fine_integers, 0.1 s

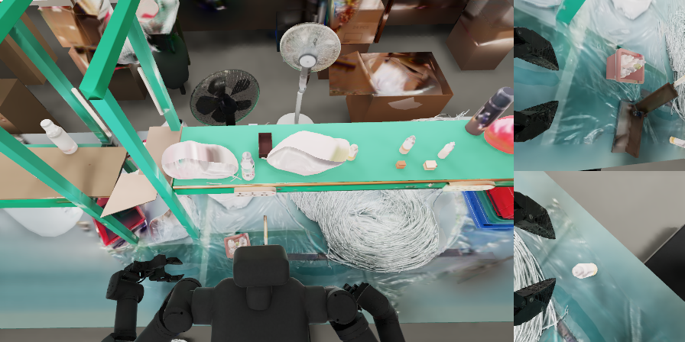R 87 -420 188, 13 -17 -98, 70 71 -3, 62. L 221 379 168, 18 -62 -76, -96 -26 -1, 50. Camera -106 -13 1591, 53 2 -85, -1 -100 -2
8724,-41977,18818,11147,27359,-1618,6241,22059,37945,16834,20793,-15928,7693,4957

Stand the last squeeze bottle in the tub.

8884,-39969,17110,8557,27559,-1175,6185,22163,37999,16926,20788,-15938,7707,4969
